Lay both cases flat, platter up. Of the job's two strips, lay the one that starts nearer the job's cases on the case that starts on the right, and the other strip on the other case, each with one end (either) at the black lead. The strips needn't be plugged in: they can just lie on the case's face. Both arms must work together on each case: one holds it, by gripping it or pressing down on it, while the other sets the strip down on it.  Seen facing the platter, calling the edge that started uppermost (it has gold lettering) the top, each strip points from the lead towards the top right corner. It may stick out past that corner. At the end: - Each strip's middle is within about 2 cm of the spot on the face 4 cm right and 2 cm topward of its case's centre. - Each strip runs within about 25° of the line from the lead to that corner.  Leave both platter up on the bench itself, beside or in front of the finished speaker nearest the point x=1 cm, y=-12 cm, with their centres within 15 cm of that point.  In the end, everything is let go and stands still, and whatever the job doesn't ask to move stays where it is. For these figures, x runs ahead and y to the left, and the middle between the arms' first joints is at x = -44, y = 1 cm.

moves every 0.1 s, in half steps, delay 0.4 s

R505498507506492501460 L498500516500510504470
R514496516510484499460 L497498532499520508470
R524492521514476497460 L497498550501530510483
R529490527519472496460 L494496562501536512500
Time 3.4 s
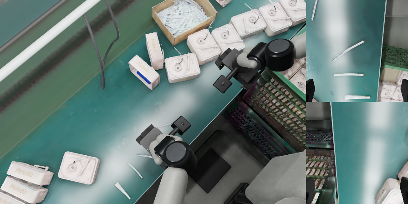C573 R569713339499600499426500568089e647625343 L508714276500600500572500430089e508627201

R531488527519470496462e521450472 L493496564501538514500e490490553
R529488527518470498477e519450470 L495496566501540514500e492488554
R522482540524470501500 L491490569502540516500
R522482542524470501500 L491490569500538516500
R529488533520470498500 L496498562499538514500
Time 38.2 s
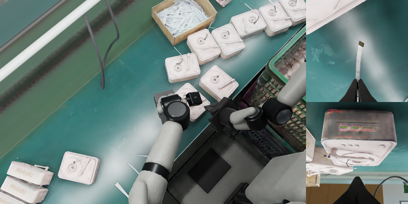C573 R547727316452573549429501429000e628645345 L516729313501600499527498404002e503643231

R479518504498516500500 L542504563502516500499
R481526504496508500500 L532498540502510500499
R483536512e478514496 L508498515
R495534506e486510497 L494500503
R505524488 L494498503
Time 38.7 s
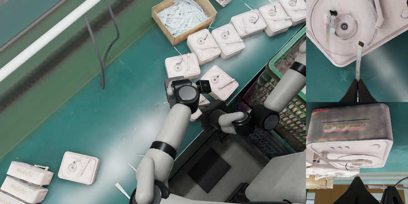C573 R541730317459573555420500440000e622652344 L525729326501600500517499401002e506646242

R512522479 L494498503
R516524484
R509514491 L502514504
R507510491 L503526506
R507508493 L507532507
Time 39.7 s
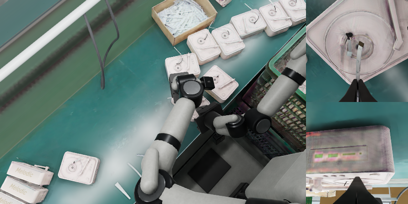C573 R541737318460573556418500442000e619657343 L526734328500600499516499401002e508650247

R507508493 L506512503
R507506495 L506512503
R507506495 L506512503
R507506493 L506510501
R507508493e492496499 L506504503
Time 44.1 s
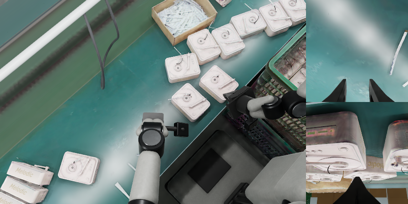C573 R567728330459575552422500438000e641633343 L503728289500600501495501400023e505631211

R487486505 L491514471
R487486505 L493512475498502502500
R487486507 L494508479498504502500
R487486507e512502497 L496506483
R493490505e512504497 L493506485500502500500
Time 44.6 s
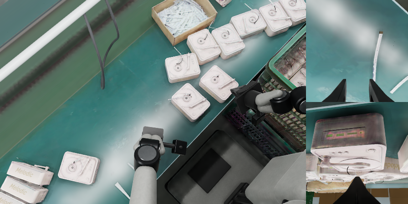C573 R572729333460575552421500439000e647630341 L502733280500600501488501401023e506630207

L493504487
L493504487
L493504487500502500500
L495504487
L497502492
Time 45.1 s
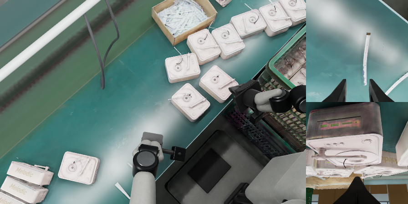C573 R571727333458574553421499439000e648630341 L501735276500600501484501401023e506630205

L496500496
L496500498
L496498498
hold
hold
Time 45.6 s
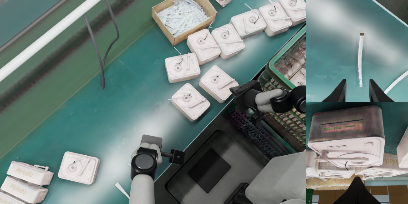C573 R571727333458574553421499439000e649630340 L501736275501600501483501401023e507630205

hold
hold
hold
L494524501
L488548501500498500500
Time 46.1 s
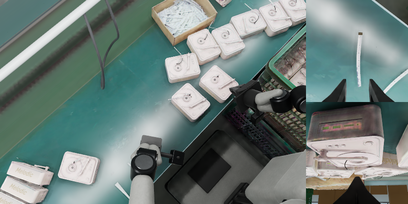C573 R571727333458574553421499439000e649630340 L500736274500600500483500401023e506631205

L492554501
L504544504
L501532508
L497528506
L497522506
L497518506
L497504506
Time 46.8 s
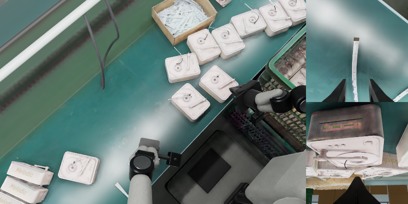C573 R571727333458574553421499439000e649630340 L499746274501600500484500401023e505635207

L497496506
L497496506502500502476
L497496506502500502476
L496498504500498502490
L496500504
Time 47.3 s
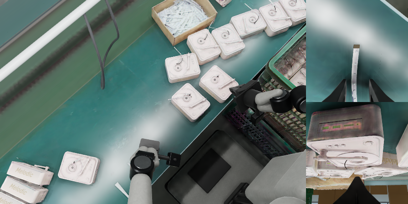C573 R571727333458574553421499439000e649630340 L499749274501600500484500401023e505638208

hold
hold
L502476502
L500454502
L498420502
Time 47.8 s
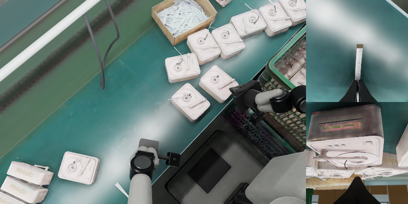C573 R571727333458574553421499439000e649630340 L498749274500600500484500401002e505637208

L494404495
L498436496
L496478496
L505502492
L505504494
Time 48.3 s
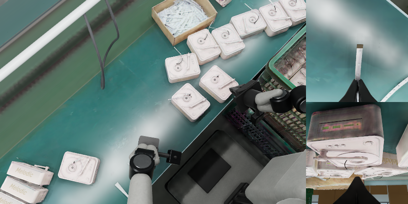C573 R571727333458574553421499439000e649630340 L499736275500600500485500401002e506632206

L507504495
L504502496
L502500496
hold
hold
R489514509 L516484520500498500498
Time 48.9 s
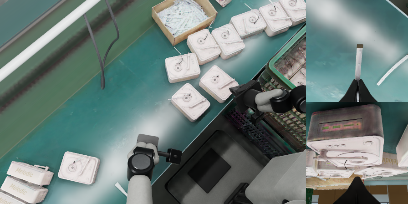C573 R571727333458574553421499439000e649631341 L498732275499600500485500401002e507627204

R480530520 L532470540500494500498
R482532520 L533466548502494500499
R490528503 L532478556504494500498
R494524499 L536492558502492502498
R496522502 L547494567502494500498
R498514502 L537494550
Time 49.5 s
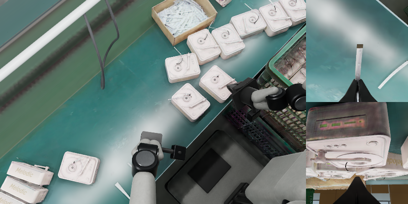C573 R569730337459573554420500439000e647633342 L503729279501600499488499401002e507628206

R500514496 L533498548502496500499
R505514494 L537498554500492502499
R507514495 L553498568502494500498
R503510494 L539496550
R503510492 L535498546502496498499
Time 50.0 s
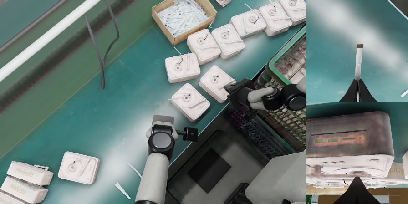C573 R568734338459574554421501439000e645636342 L510728290500600499493499400002e505631213

R505512490 L537498554502490500498
R509516491 L549496567502492500498
R509512493 L535498546
R505508494 L529498545502494500499
R507508495 L533500554502490500498
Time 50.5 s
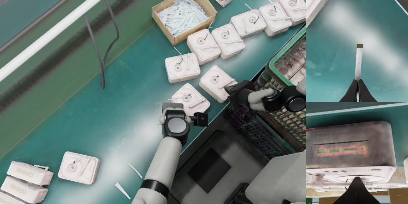C573 R569737337459574554421500439000e645638343 L521728303500600500499500400002e503637223

R505508494 L545498565502492500499
R505508494 L537496548
R505508494 L531498547502494500498
R505508494 L531500553500490502498
R505506494 L545498565502492500499
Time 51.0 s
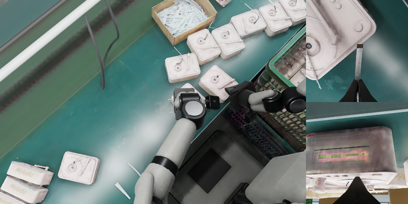C573 R570737337458573554421500439000e645638343 L531728316500600500505500400002e505644236

R505506494 L537494550
R505506494 L531496547502494502498
R504506496 L531500553502490502498
R505506494 L547496567504492500499
R505506494 L537494548
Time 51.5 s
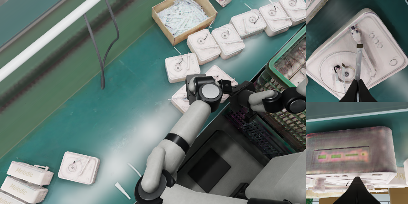C573 R570737337458573554421499439000e645639343 L542728327502600500508500400002e509649249

R505506494 L531498547502494502499
R505506494 L529504551500490502498
R505506494 L538502556502492500498
R505506494 L534496544
R505506494 L516512524
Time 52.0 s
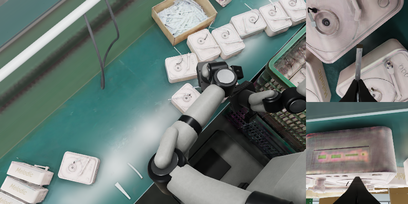C573 R570737337458573554421499439000e645639343 L549729338500600499515499401002e515653260

R504506496 L501524514
R505506494 L497528510
R505506494 L501522510
R504506496 L505514509
R505506494 L501512508
